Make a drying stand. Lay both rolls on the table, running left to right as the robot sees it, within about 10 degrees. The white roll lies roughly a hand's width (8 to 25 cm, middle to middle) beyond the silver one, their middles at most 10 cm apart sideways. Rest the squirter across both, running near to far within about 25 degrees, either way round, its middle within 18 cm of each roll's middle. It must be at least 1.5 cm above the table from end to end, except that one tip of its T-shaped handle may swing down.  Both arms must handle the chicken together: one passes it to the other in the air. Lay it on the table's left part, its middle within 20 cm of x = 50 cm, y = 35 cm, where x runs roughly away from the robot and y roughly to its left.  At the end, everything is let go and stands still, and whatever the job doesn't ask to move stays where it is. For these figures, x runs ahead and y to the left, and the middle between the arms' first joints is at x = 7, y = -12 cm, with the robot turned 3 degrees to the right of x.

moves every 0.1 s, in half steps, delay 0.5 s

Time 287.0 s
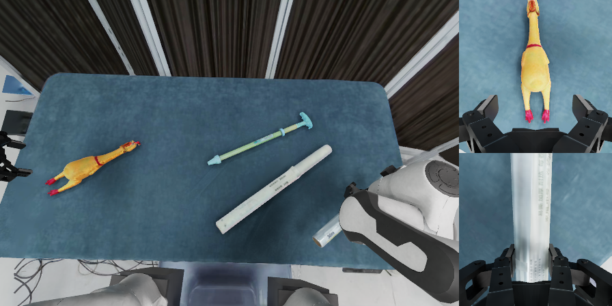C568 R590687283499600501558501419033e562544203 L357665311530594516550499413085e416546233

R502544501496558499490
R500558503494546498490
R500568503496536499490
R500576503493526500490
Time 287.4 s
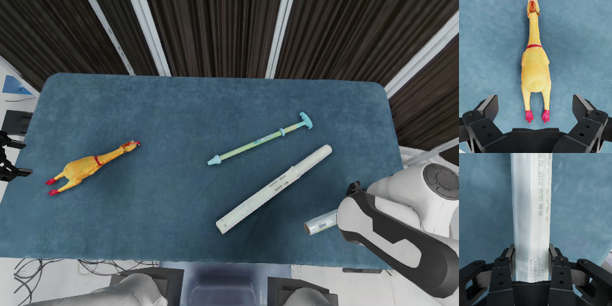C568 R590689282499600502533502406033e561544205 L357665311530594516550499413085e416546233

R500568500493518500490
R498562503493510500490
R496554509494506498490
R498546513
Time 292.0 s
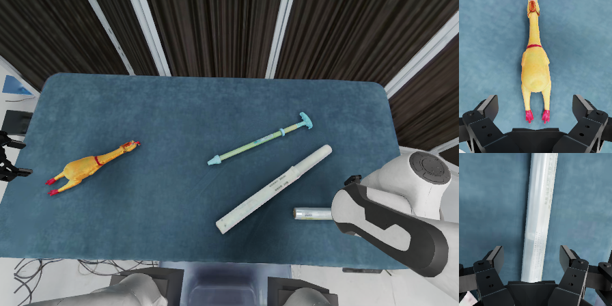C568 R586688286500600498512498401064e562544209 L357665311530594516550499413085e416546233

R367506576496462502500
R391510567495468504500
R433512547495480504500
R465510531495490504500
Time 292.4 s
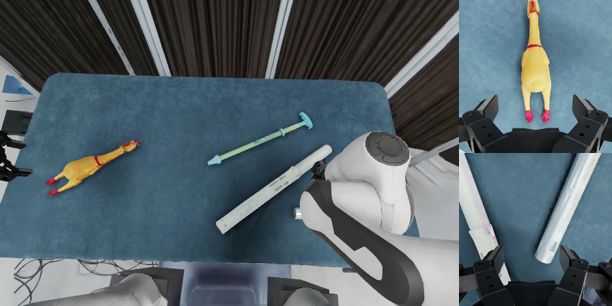C568 R562680294501600501538501408064e560544201 L357665311530594516550499413085e416546233

R483508520496496505500
R489504512496498505500
R488500509
R488500509
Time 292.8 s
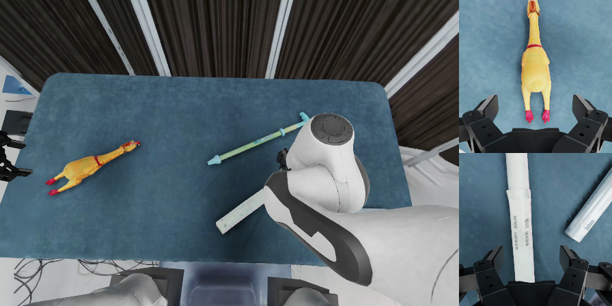C568 R542679303502600502556500417064e558544210 L357665311530594516550499413085e416546233

R491500508
R495502506
R498504503
hold
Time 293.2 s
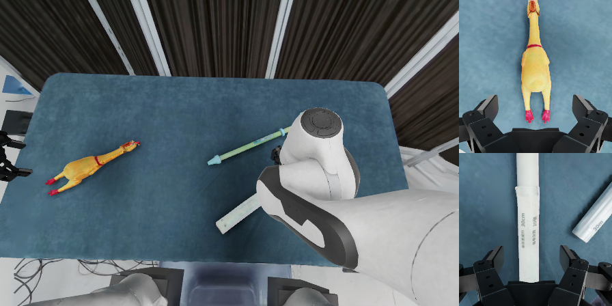C568 R540681305502600500558499419064e557544215 L357665311530594516550499413085e416546233

hold
hold
hold
hold
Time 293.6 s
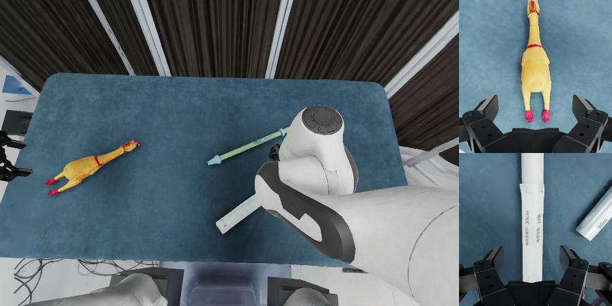C568 R539680306500600500559500419064e556544216 L357665311530594516550499413085e416546233

hold
hold
hold
hold
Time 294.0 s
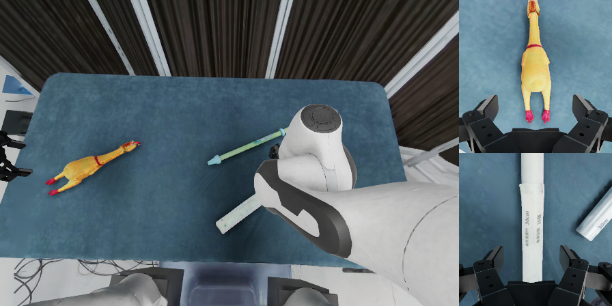C568 R539681306500600499558499419064e556544218 L357665311530594516550499413085e416546233

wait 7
R501516498
R501536498
R501566498
R501596498
R501602498
R501606498
R500598500
R499586502
R498572503
R496558505
R497548508
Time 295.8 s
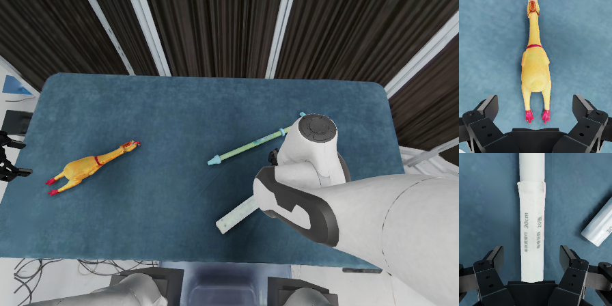C568 R539690306500600500558500419064e554545224 L357665311530594516550499413085e416546233

R497540510
R496538512
R497536510
R497538510
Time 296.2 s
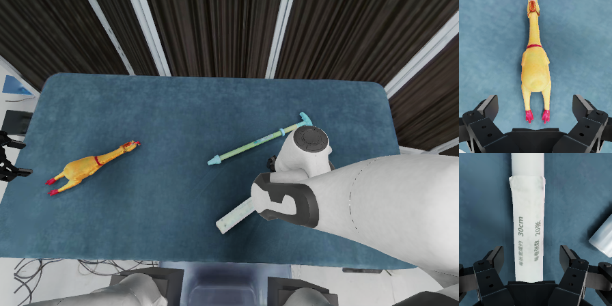C568 R540700305500600499558499419064e551548235 L357665311530594516550499413085e416546233

R498538509
R498536509
R498530509
R498524509
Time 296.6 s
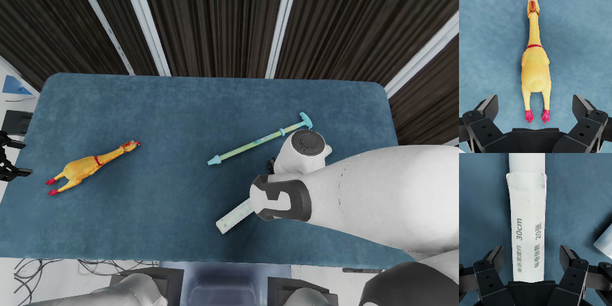C568 R540704305500600499558499419064e550549239 L357665311530594516550499413085e416546233

R500520510
R501516508
R501516506
R500512503
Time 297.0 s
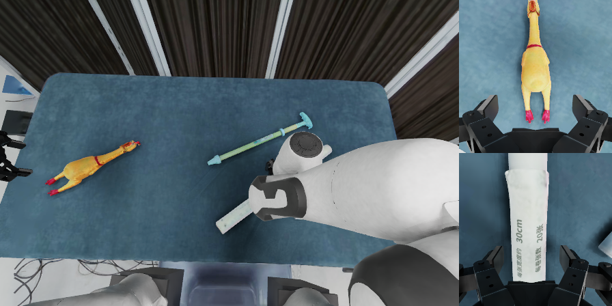C568 R539707305500600499558499419064e549550242 L357665311530594516550499413085e416546233

R500508503
hold
hold
R500496500
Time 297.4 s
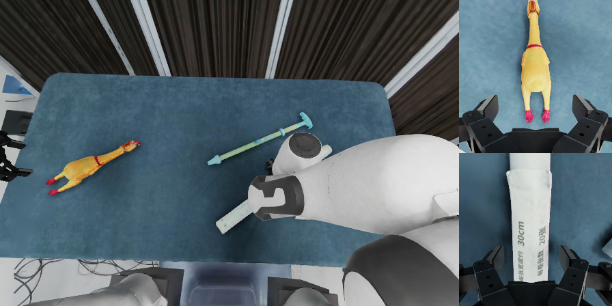C568 R539708305500600499558500419064e549551244 L357665311530594516550499413085e416546233

R498496499
R500496497
R500496497
R500496497
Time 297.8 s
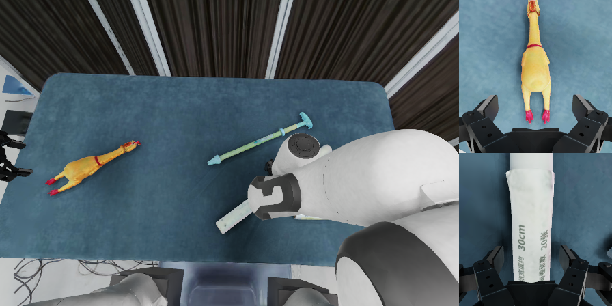C568 R539710306500600499558499419064e548552246 L357665311530594516550499413085e416546233

R500496497
R500496497
R500496497
R500496497
R500496497
R500496497
R500496497
R500496497
R500496497
R500496497
R500496497
R501498496
R501498496
R501500496
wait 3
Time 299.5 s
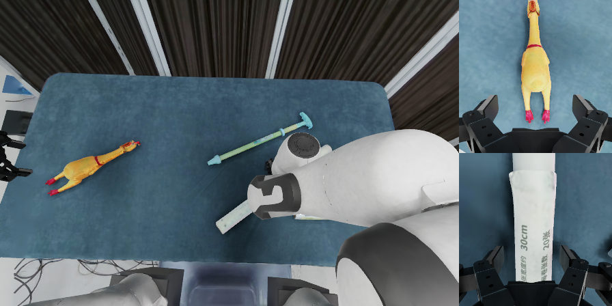C568 R539709306500600500558500419064e548552246 L357665311530594516550499413085e416546233

hold
R500500500500500500460
R500500500500500500460
R500500500500500500460
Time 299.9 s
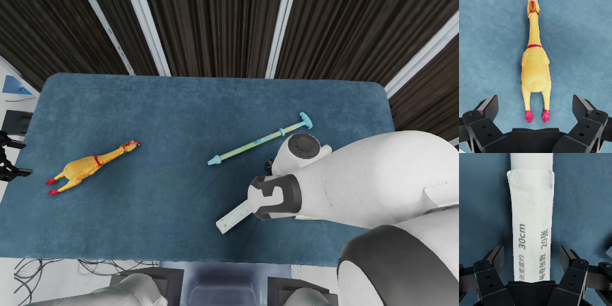C568 R539709306500600499558500419064e548552246 L357665311530594516550499413085e416546233

R500500500500500500460
R500502500500500500464
R500502503500500500464
R500502503500500500464
hold
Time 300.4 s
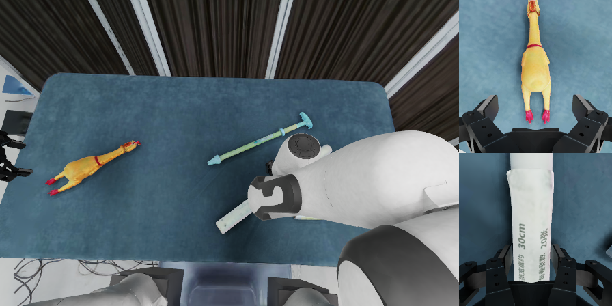C568 R539709306500600500558500419041e548552246 L357665311530594516550499413085e416546233

hold
hold
hold
R500474503
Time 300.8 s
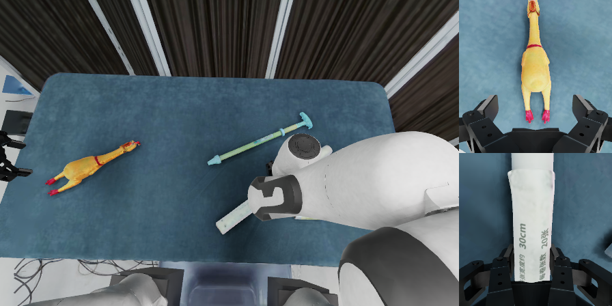C568 R539709305500600499558500419036e549551244 L357665311530594516550499413085e416546233

R500446503
R511400506500506500490
R523360509503514500490
R550366517503522500490
R571388518504528498490
R590420516505532496490
R577456510502524494490
R583480509499524494490
R586494511499526494490
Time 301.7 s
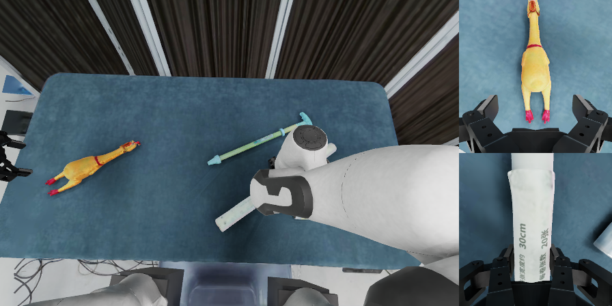C568 R540699306499600498556499417036e551548236 L357665311530594516550499413085e416546233

R596496518499530494490
R583496519499526494490
R587496524498526493490
R590500526498528493490
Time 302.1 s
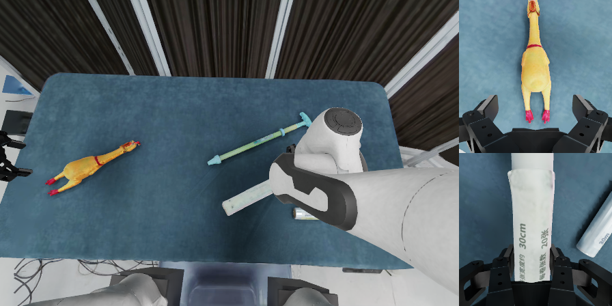C568 R551687309497600500544501410036e556545224 L357665311530594516550499413085e416546233

R599502531496530492490
R587506527496526492490
R589520528495526494490
R590532529495528494490
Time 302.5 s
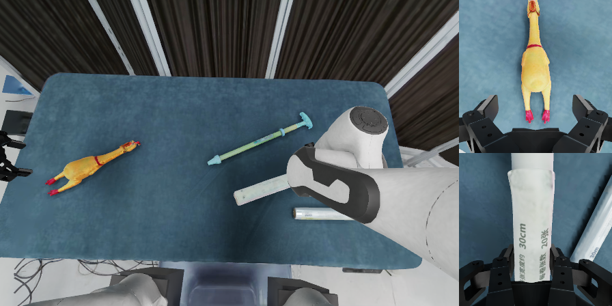C568 R562686310497600501532502405036e558545223 L357665311530594516550499413085e416546233

R596542531495532494490
R579538528496528495490
R563558526498522496490
R544572525498518496490
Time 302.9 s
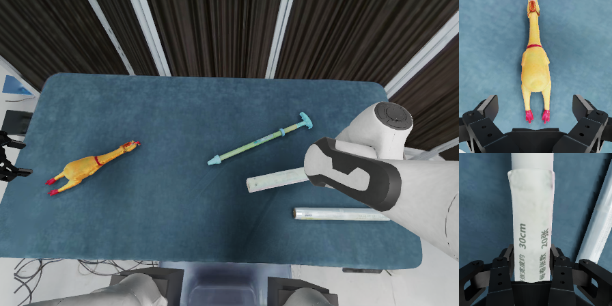C568 R573685313497600502520502402036e560545225 L357665311530594516550499413085e416546233

R533580522498514496490
R530578520498510496490
R527562520499506494490
R523552519
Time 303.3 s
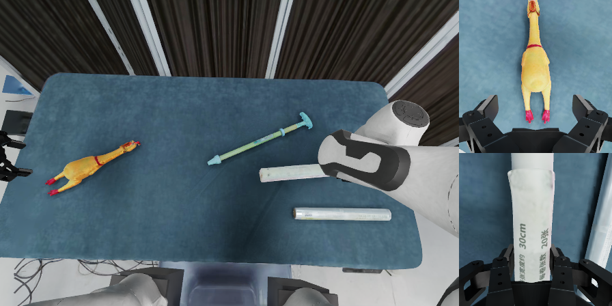C568 R585689314498600500508500400036e561547232 L357665311530594516550499413085e416546233

R517540517
R513534517
R513530517
R513528517
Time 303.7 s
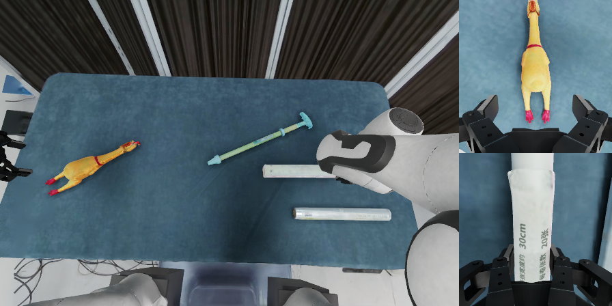C568 R588698315498600500500500400036e561550242 L357665311530594516550499413085e416546233

R514528515
R514530515
R514528515
R512524514
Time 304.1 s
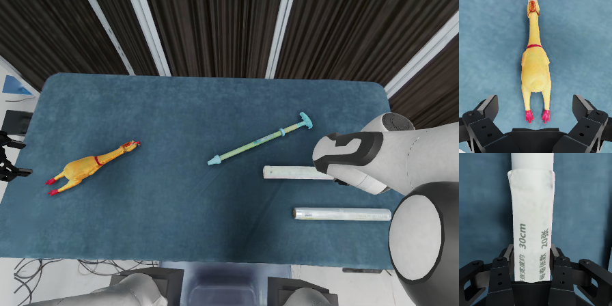C568 R589704315499600499498499400036e561553248 L357665311530594516550499413085e416546233

R512518514
R512512514
R512510514
R512508514
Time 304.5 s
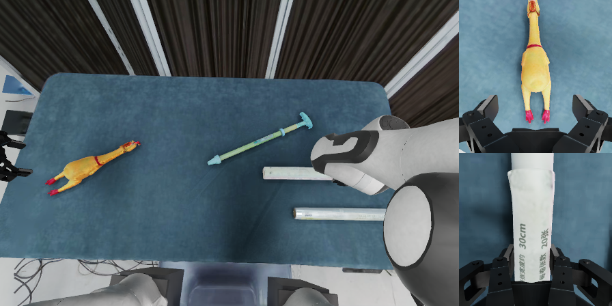C568 R589706316499600499498499400036e561554250 L357665311530594516550499413085e416546233

R511508513
R508508509
R504506505
hold
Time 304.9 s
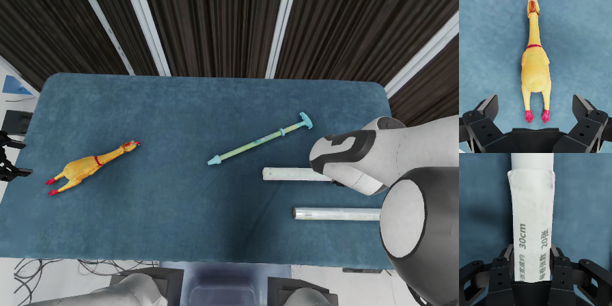C568 R589708316499600499499499400036e561555252 L357665311530594516550499413085e416546233

hold
hold
hold
R500500500500502500530
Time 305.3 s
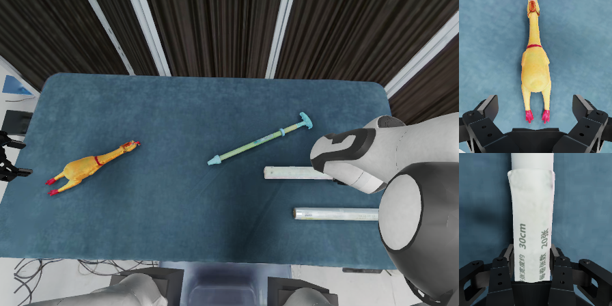C568 R590709317500600500499500400036e562556253 L357665311530594516550499413085e416546233

R501500498500502500530
R500500497500500500530
R500500497499500502521
R498500496499500502508
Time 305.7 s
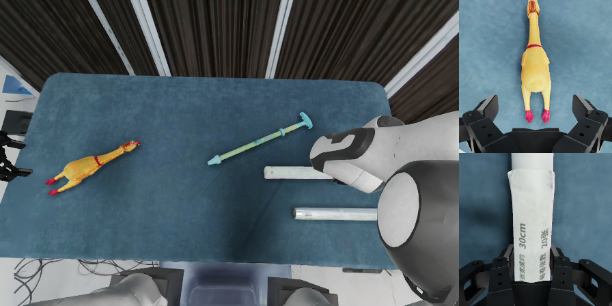C568 R590709318500600500499500400036e562556254 L357665311530594516550499413085e416546233

R498500496
R497500498
R497500498
R497500498
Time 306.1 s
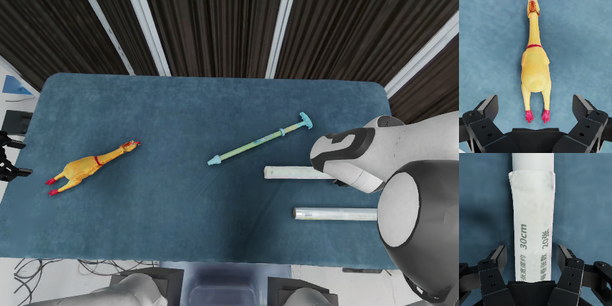C568 R591709318500600500499500400062e562556254 L357665311530594516550499413085e416546233

R497500498
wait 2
R501472498
R500448500
R499396502500496500480
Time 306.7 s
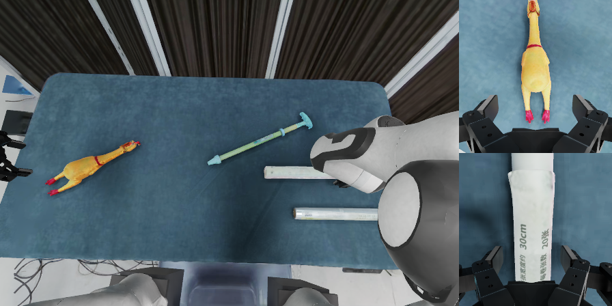C568 R591709318500600500499500400066e562556254 L357665311530594516550499413085e416546233

R497352500501494498480
R459334515502488497482
R421336526504482498500
R375382542504476498500
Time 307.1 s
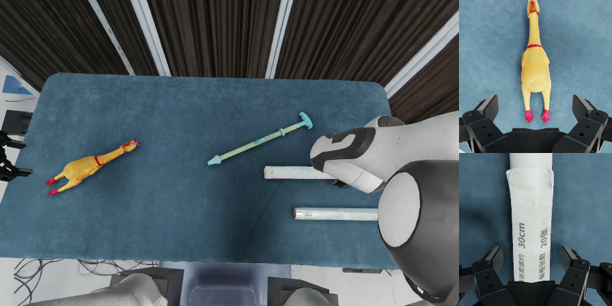C568 R590709317499600499499499400066e562556252 L357665311530594516550499413085e416546233

R351432554502474497500
R339474563499472494500
R340500569498472493500
R345508575496474492500
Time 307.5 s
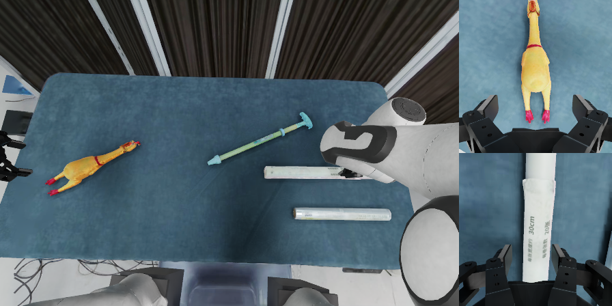C568 R589693320499600499504499400046e561550242 L357665311530594516550499413085e416546233

R352512583498474493500
R358512584498476493500
R362510587498476493500
R384508573499482494500
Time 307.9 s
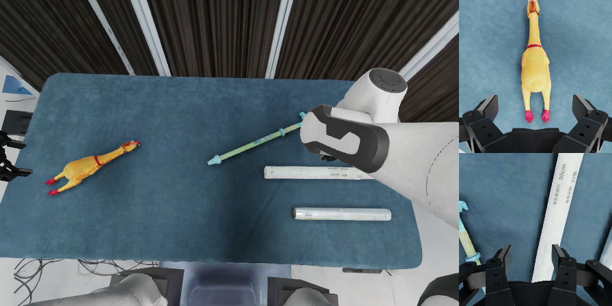C568 R566680329497600501519502402046e557547234 L357665311530594516550499413085e416546233

R405508564499486494500
R446506542499494494500
R479504525
R501502513501504496500
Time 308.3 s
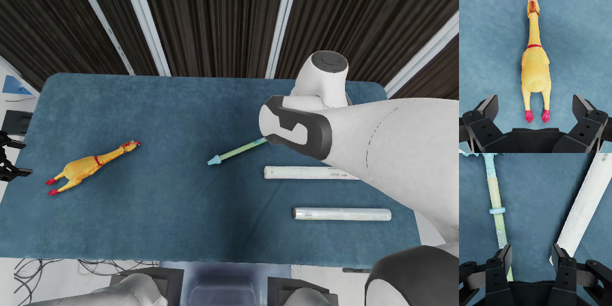C568 R542680339497600500535501406046e551550241 L357665311530594516550499413085e416546233

R505498506501506496500
R508498503501506496500
R508498503501506496500
R506498502501504496500
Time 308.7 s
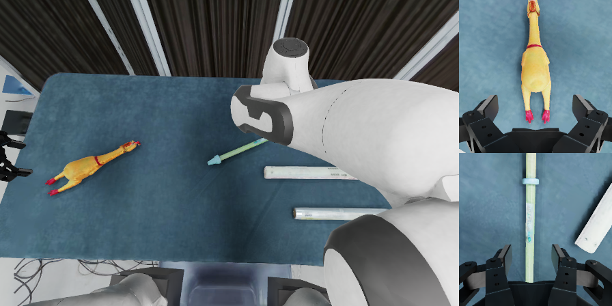C568 R527681347498600500544501410046e546554248 L357665311530594516550499413085e416546233

R505498504
hold
hold
hold
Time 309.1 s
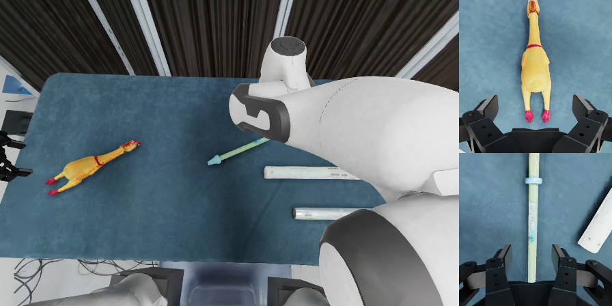C568 R527681348498600499543500410046e546554249 L357665311530594516550499413085e416546233

hold
hold
hold
hold
